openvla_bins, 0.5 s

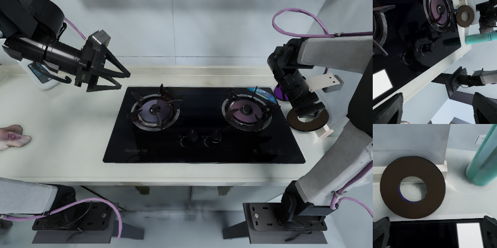R 413 -63 548, 74 43 52, -3 78 -62, 88. L -169 -113 410, 79 24 56, 61 -24 -76, 63. Camera 544, 0 -60 -80

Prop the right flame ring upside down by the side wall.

128 129 128 128 128 127 254 128 128 128 128 128 128 181
